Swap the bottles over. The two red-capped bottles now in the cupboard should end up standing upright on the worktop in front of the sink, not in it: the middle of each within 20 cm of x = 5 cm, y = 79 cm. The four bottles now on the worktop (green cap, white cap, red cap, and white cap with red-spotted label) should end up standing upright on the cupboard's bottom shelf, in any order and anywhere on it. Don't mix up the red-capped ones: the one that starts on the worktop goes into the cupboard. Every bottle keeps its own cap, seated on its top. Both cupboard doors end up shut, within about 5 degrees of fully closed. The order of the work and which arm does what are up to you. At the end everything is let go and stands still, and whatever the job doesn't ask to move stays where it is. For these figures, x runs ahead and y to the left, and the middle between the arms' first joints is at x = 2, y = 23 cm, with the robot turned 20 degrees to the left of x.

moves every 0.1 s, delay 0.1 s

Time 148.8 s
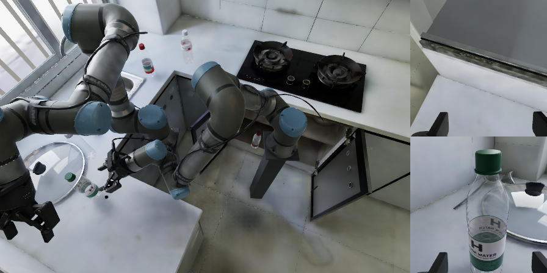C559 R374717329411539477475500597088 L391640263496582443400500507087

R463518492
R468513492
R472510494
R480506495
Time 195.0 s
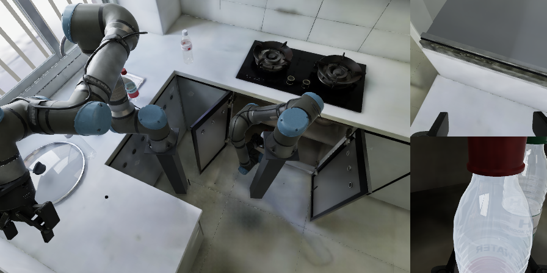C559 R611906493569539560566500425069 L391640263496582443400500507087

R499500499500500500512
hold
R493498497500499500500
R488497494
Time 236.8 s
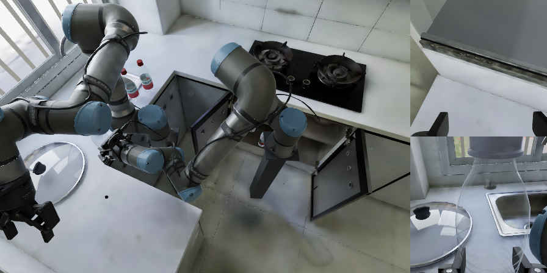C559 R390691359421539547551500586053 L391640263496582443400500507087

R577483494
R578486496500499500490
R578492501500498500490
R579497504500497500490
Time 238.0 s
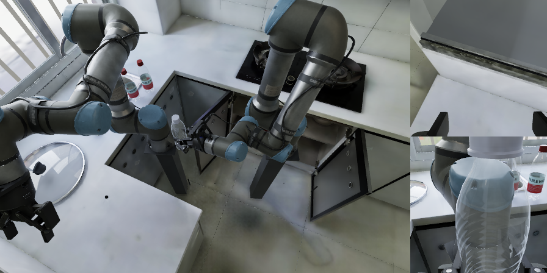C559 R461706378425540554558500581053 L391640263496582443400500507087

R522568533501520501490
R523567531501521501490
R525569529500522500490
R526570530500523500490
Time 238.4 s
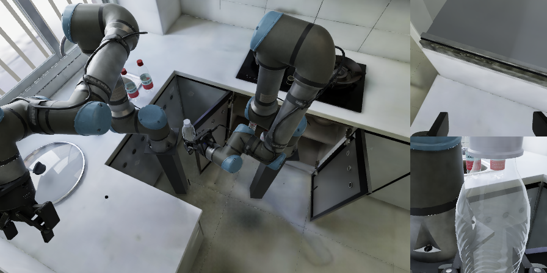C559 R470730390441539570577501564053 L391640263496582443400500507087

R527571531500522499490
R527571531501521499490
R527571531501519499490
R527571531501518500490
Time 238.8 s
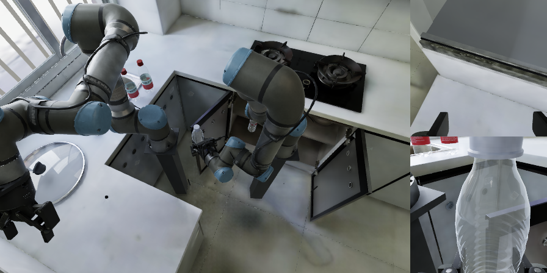C559 R479756401462539584591500541053 L391640263496582443400500507087

R527572531500516500490
R527572530500515499490
R527572529500514499490
R528571529501513499490
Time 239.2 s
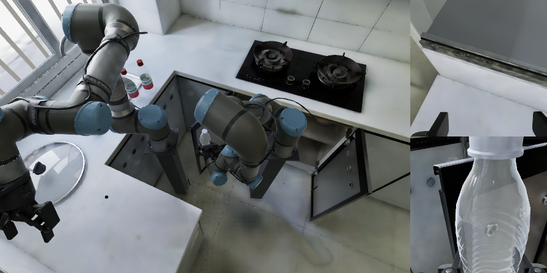C559 R488782412480540590598500522053 L391640263496582443400500507087

R529571530501512500490
R529571530501512500490
R530571530500511499490
R531570530500510499490
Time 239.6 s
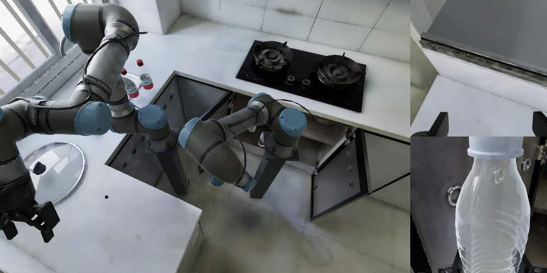C559 R498809422494539592600501506053 L391640263496582443400500507087

R532569531501509499490
R532569531501509500490
R532569532501508499490
R533569533500507499490
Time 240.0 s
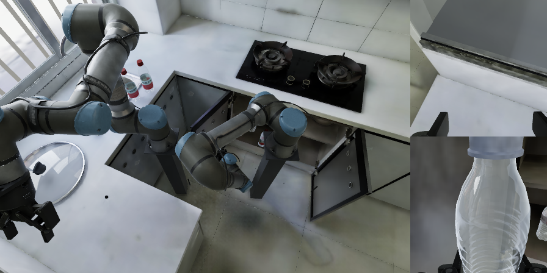C559 R508834433505539592600501495053 L391640263496582443400500507087

R533568534500506499490
R534567534501506499490
R533566536501505499490
R534565537501504499490
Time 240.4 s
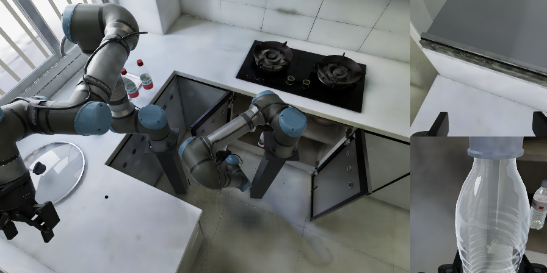C559 R519859444512539591599501487053 L391640263496582443400500507087

R534564539500504499490
R535563540500504499490
R537559543500504499490
R539556545500503499490
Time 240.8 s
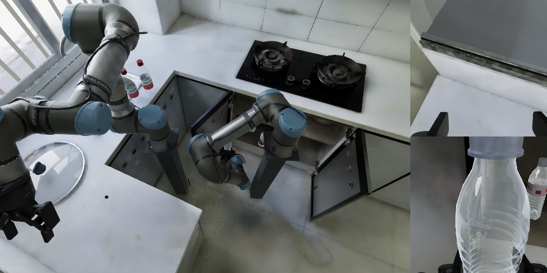C559 R530883458516539590598501482053 L391640263496582443400500507087

R542545547501504498490
R544537549501505498490
R545517548503506498490
R546505547503507499490
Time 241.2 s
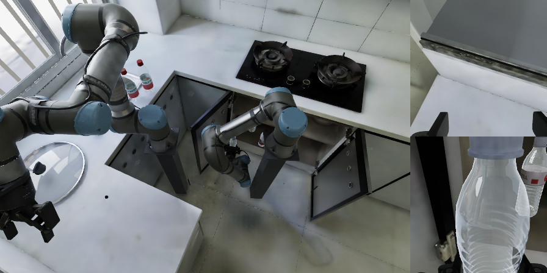C559 R543899476522538590597500477053 L391640263496582443400500507087

R546494543503508499490
R546493540502510499490
R548493537500511499490
R549495536499512500490
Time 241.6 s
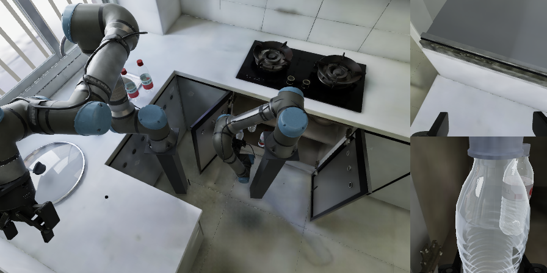C559 R558897492531536588594501466053 L391640263496582443400500507087

R549501533498510500490
R546506529498509500490
R537513521497506500490
R528516515498505500490
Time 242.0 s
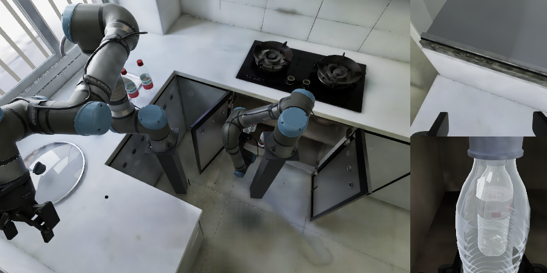C559 R574898504542537583589501455053 L391640263496582443400500507087

R515518506
R509517501
R504514498
R504511498
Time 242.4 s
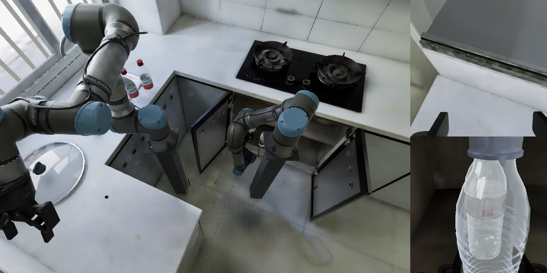C559 R578903508544538581588501452053 L391640263496582443400500507087

R504507498
R504504497
R504502498
R504502498
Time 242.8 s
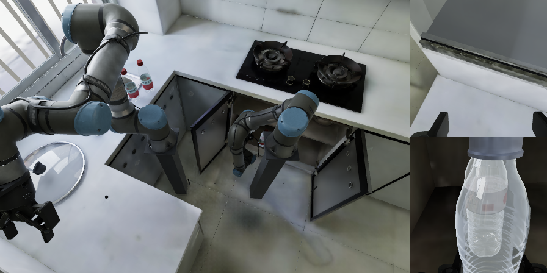C559 R578905508544538581588500452053 L391640263496582443400500507087

R503501498
R503502497
R503501498
hold
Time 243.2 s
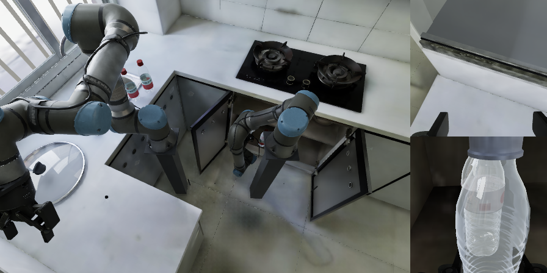C559 R579905507545539581588500452053 L391640263496582443400500507087

hold
hold
hold
R500500500500500500535
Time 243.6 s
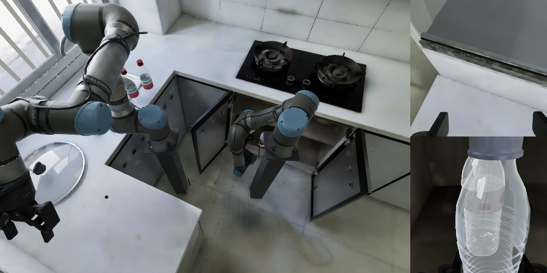C559 R579905507545539581588500452053 L391640263496582443400500507087

R500500500500500500535
R500500500500500500535
R500500499500500500527
R499500499500500500514
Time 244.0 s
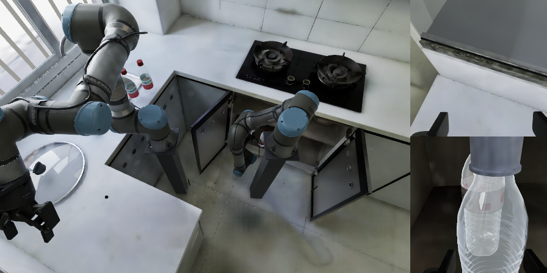C559 R579905507545539581588500452080 L391640263496582443400500507087

hold
R495499495
R492498490
R491497487
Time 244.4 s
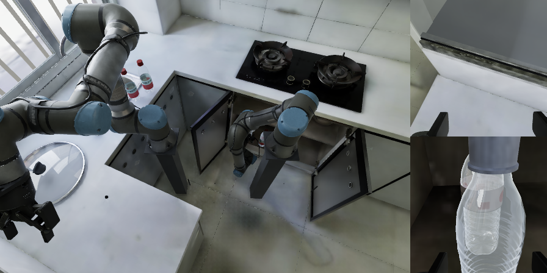C559 R579905506545539581588500452088 L391640263496582443400500507087

R491497487
R492496486
R491495485
R491494484
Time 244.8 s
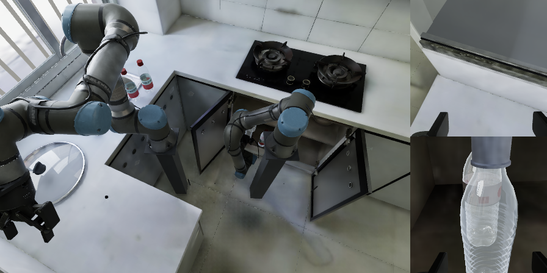C559 R576904500545539581588500452088 L391640263496582443400500507087

R489494483499501501500
R483498478500499501500
R477503475502497501500
R471509472504494501500
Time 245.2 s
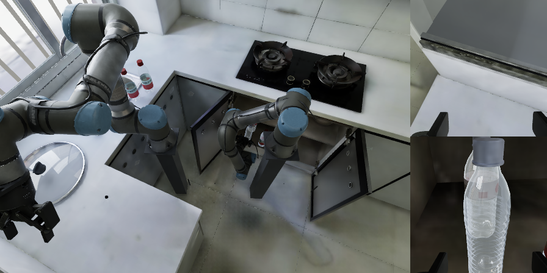C559 R571903493544539581588500452088 L391640263496582443400500507087

R468512474505493502500
R468508473506494503500
R472503472506495503500
R474490470507496505500
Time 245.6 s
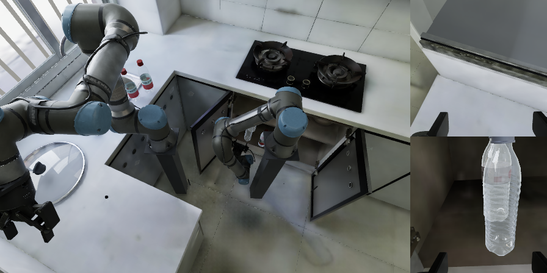C559 R560906483537534586591505459088 L391640263496582443400500507087

R474482469507497506500
R475463465507500508500
R475451461507502509500
R477437460506505510500
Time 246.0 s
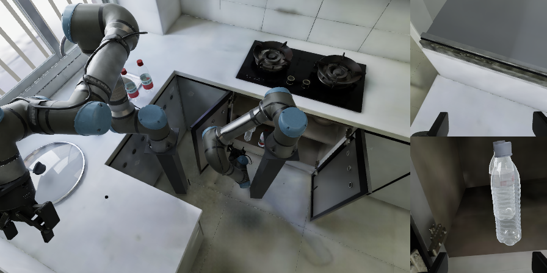C559 R551897471532529590591516462088 L391640263496582443400500507087

R480434462506506510500
R483430465505507509500
R484431466505507509500
R485430468504508509500
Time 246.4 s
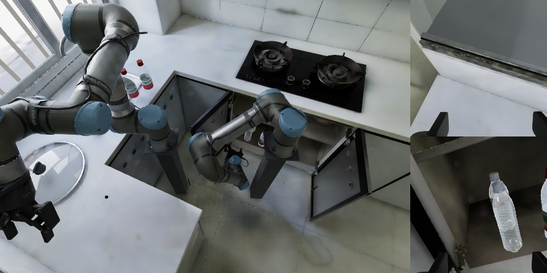C559 R544873457535527590585530457088 L391640263496582443400500507087

R486430470504509510500
R486428472503509510500
R486427473502510510500
R487425476501511510500
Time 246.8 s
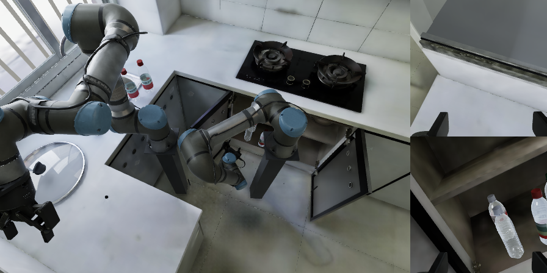C559 R539847446542528586576542450088 L391640263496582443400500507087

R487425479501513510500
R487425484500514511500
R487426487500514511500
R488428491499515511500
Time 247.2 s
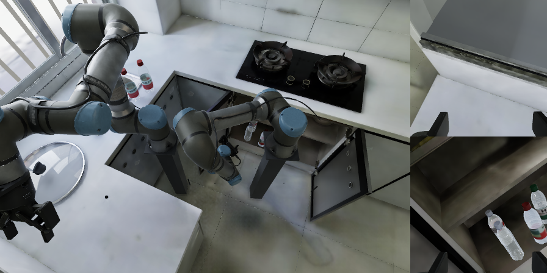C559 R535819439552534579560551439088 L391640263496582443400500507087

R488430493499515511500
R487433497497515511500
R486434499497515511500
R484434503496516511500
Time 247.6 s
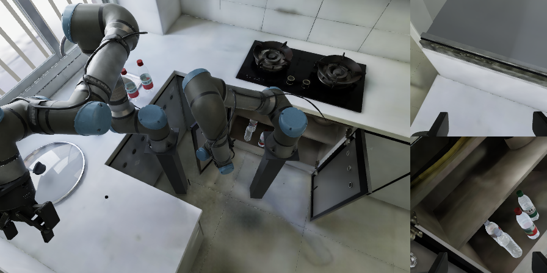C559 R530794437560543567540556428088 L391640263496582443400500507087

R482433505495516511500
R478435510494516511500
R474437513492517511500
R469442519491517511500
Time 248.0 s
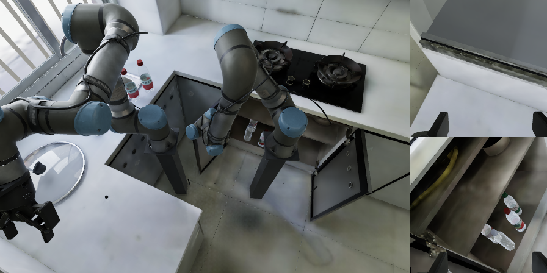C559 R522770439565556551516555418088 L391640263496582443400500507087

R466446523489517510500
R462454528488517510500
R459460531486517510500
R457474535485517509500
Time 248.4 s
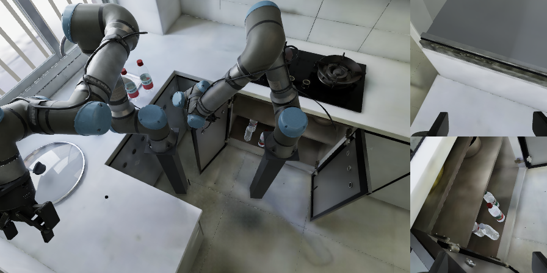C559 R509751448566570527491543410088 L391640263496582443400500507087

R457484537484518508500
R462507536484518507500
R466521533484517506500
R476543526485516504500
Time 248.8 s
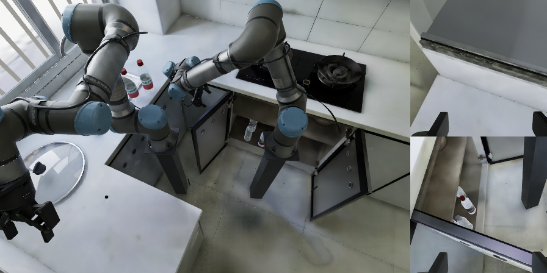C559 R493747461560580497466522408088 L391640263496582443400500507087

R483555522486515502500
R493561514488513500500
R497558509490510500500
R501545504493508500500
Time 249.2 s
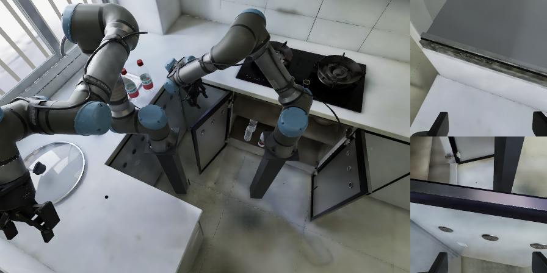C559 R487766469555579473450505414088 L391640263496582443400500507087

R501536502495506500500
R501518501497503499500
R501509500
hold
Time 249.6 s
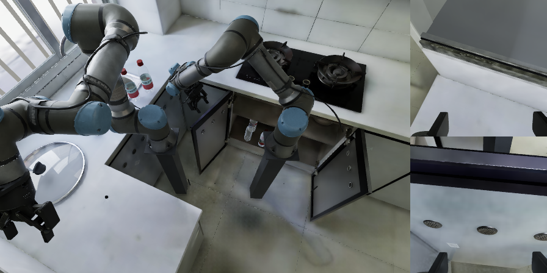C559 R487778470553577464444500417088 L391640263496582443400500507087

hold
hold
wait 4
R507500493500500500460
R514500487500500500460
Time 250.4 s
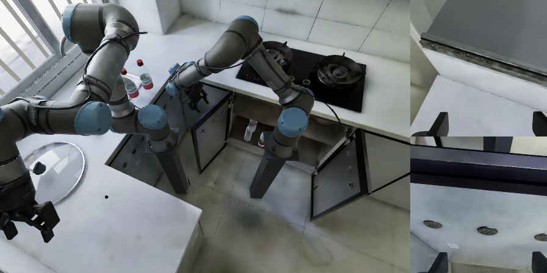C559 R488778469554576464444500417088 L391640263496582443400500507087

R518499483500500501460
R515498485500501501460
R513498488500501501460
R510498490500500500460
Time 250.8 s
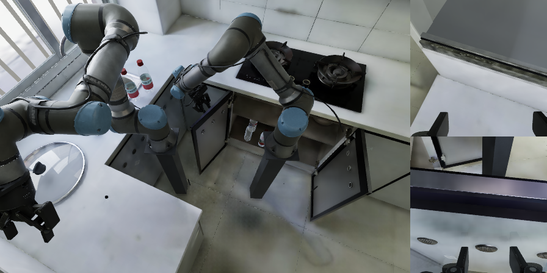C559 R494778464553576464444500417041 L391640263496582443400500507087

R507498492500499500466
R506498492500499500483
R506498493500498500492
R507498492500497499500
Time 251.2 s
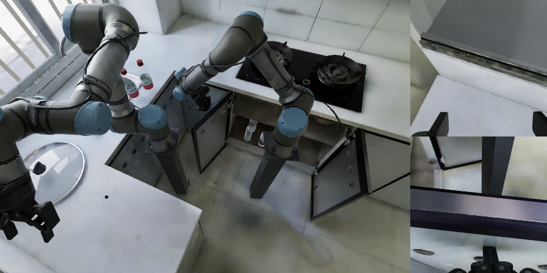C559 R497778461554576464444500417001 L391640263496582443400500507087

R509499489499495498500
R512499487498493498500
R519498483497491497500
R523498482498489496500
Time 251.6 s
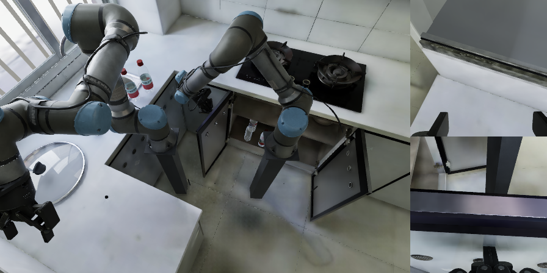C559 R502778457558574466450500413000 L391640263496582443400500507087

R531498479498486494500
R535498479497484493500
R542498481496481491500
R545498484497480491500
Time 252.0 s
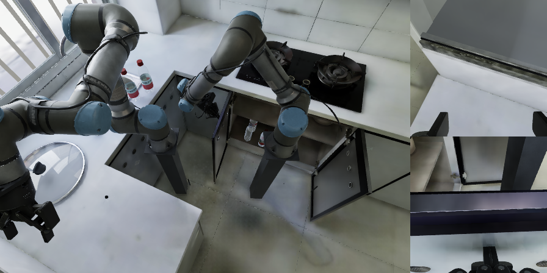C559 R514778450569568475466500406000 L391640263496582443400500507087

R549498489498479490500
R549498493498480490500
R550498499499479490500
R550498502499479490500
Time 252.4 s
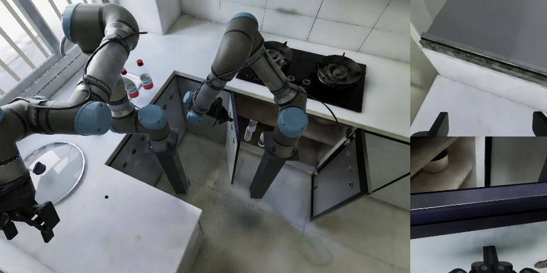C559 R532778446582557493492500400000 L391640263496582443400500507087

R549498508501479490500
R548498512501480490500
R546499517502480491500
R543499520501481491500
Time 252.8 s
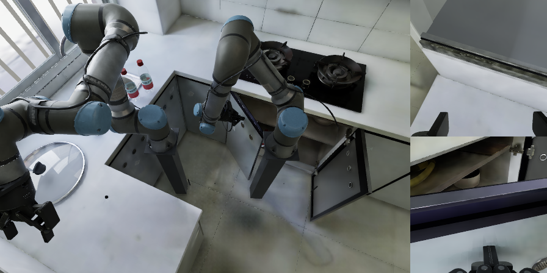C559 R550777450587546517518501402000 L391640263496582443400500507087

R537499522502483492500
R533499523502484493500
R527499523503486494500
R524500523502487494500
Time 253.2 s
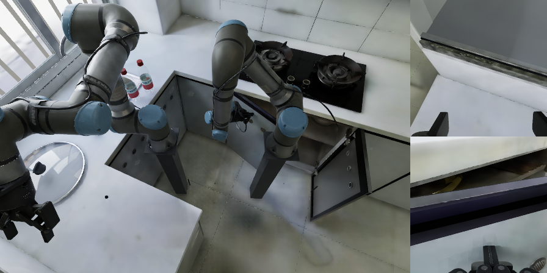C559 R564777458585537537539500408000 L391640263496582443400500507087

R519500520502489495500
R517500519502490496500
R513499516502492497500
R511499514501493498500
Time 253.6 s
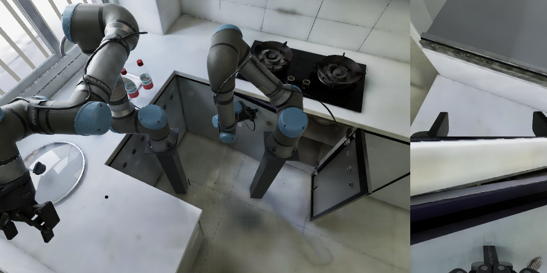C559 R571777466581531550552500415000 L391640263496582443400500507087

R507499510501495498500
R505500507501496499500
R502500504
hold
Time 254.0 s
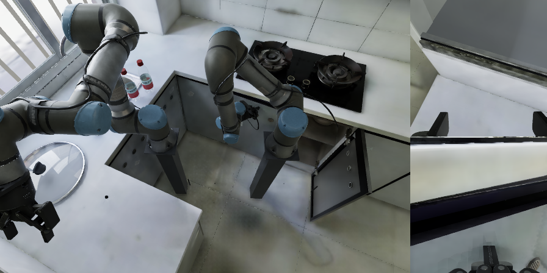C559 R573777469579528555557500418000 L391640263496582443400500507087

hold
hold
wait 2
R495500490
R491500480
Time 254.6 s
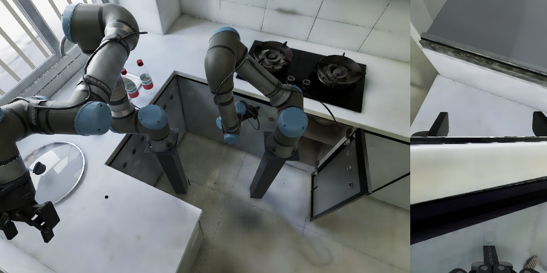C559 R573776469578528555558500418000 L391640263496582443400500507087

R490499474493499502500
R493498476485499503500
R498495480475498506500
R502493484470498507500
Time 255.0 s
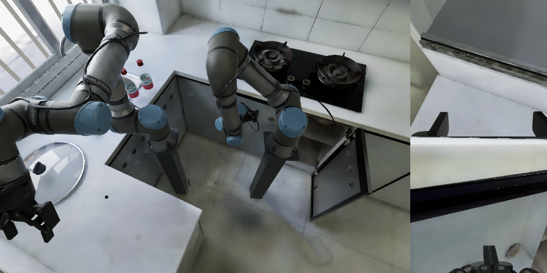C559 R571776461577537552558492419000 L391640263496582443400500507087

R510489487467497509500
R513487487467497509500
R519485487467497510500
R521484486468497510500
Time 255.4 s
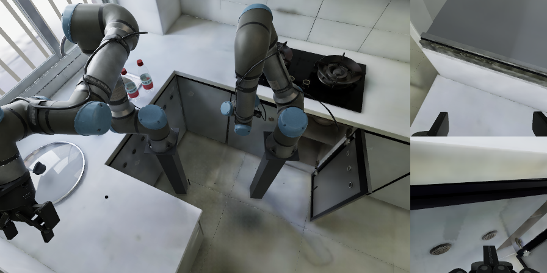C559 R574772456570563534563466430000 L391640263496582443400500507087

R526482486469497511500
R528481484470496511500
R533480483472495513500
R535480482474495513500
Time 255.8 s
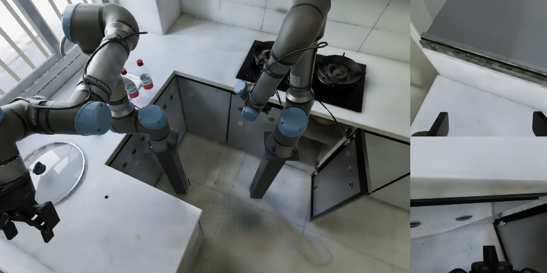C559 R584765450560580508572451450000 L391640263496582443400500507087

R539481481477494514500
R540481481479493514500
R543483480482492515500
R545484479484492515500
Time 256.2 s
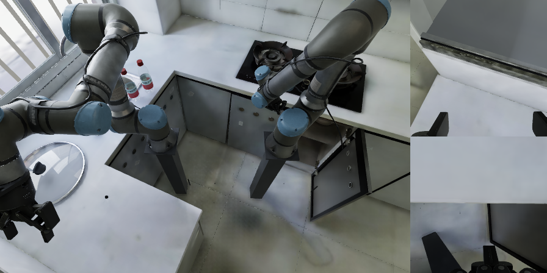C559 R599758443545588487584453472000 L391640263496582443400500507087

R546486479488491515500
R547486479490490514500
R547488479493489513500
R547489478493489513500
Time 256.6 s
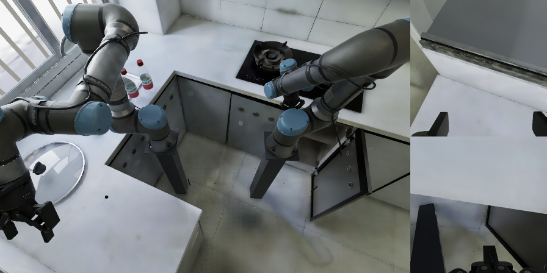C559 R616753435531592477593466489000 L391640263496582443400500507087

R547490479495489512500
R547490479496489512500
R548490479498488511500
R548490480498488511500
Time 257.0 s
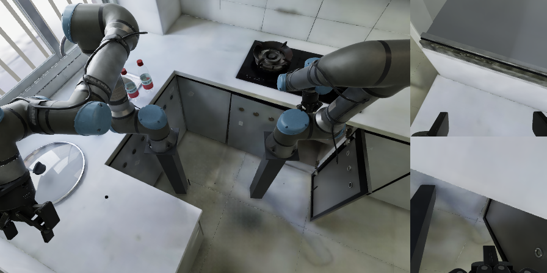C559 R634749428520595474598481505000 L391640263496582443400500507087

R549491479499488510500
R550491479500488510500
R552492478501487510500
R553492479502486511500
